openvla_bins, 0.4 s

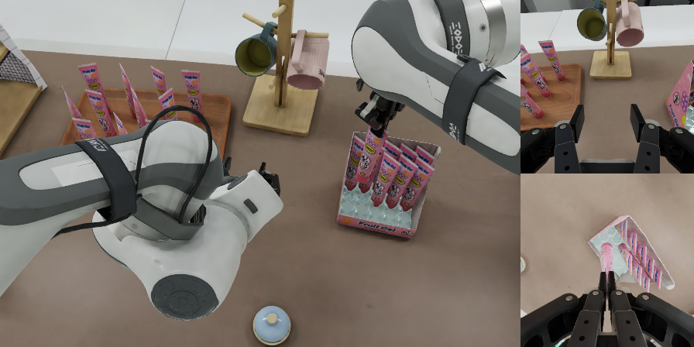R 195 -74 771, -1 56 83, 76 -53 36, 5. L -25 -12 803, 16 -42 89, 98 17 -10, 57. Camera 851, -1 -57 -82

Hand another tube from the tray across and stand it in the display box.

129 143 153 129 128 128 0 99 125 151 126 121 119 170
